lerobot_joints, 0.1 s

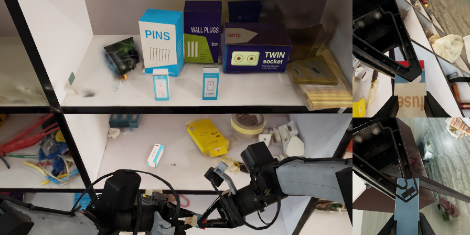R joints 23 104 53 -28 -64 -24, 231 -21 79, -26 86 -44, 67 -16 -73, 18. L joints -31 87 22 32 40 73, 232 14 79, 22 -88 -41, -70 15 -70, 23. Camera -80 1 728, 70 7 -71, 7 -100 -3
{"right_j1.pos": 22.7, "right_j2.pos": 103.8, "right_j3.pos": 52.8, "right_j4.pos": -27.6, "right_j5.pos": -63.5, "right_j6.pos": -23.6, "right_grip.pos": 19, "left_j1.pos": -30.8, "left_j2.pos": 87.3, "left_j3.pos": 22.5, "left_j4.pos": 32.0, "left_j5.pos": 40.0, "left_j6.pos": 72.7, "left_grip.pos": 23}

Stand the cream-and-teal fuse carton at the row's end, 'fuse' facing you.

{"right_j1.pos": 22.7, "right_j2.pos": 103.6, "right_j3.pos": 52.9, "right_j4.pos": -27.8, "right_j5.pos": -63.5, "right_j6.pos": -23.7, "right_grip.pos": 0, "left_j1.pos": -30.7, "left_j2.pos": 87.4, "left_j3.pos": 22.7, "left_j4.pos": 31.8, "left_j5.pos": 39.9, "left_j6.pos": 72.8, "left_grip.pos": 43}
